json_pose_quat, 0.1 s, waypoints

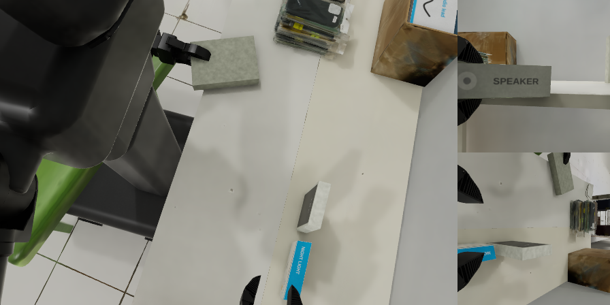R 394 -254 219, 1 82 -58, 100 -1 1, 59. L 82 287 15, 100 -1 0, 0 0 -100, 31. Camera 297 -231 969, -8 27 -96, 96 28 0
{"right": {"position": [0.394, -0.254, 0.219], "rotation": [0.322, -0.630, -0.627, -0.327], "gripper": 0.059}, "left": {"position": [0.082, 0.287, 0.015], "rotation": [0.499, -0.498, 0.502, -0.500], "gripper": 0.031}}

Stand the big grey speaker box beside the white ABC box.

{"right": {"position": [0.394, -0.254, 0.218], "rotation": [0.321, -0.630, -0.626, -0.327], "gripper": 0.060}, "left": {"position": [0.081, 0.287, 0.016], "rotation": [0.499, -0.497, 0.503, -0.500], "gripper": 0.000}}
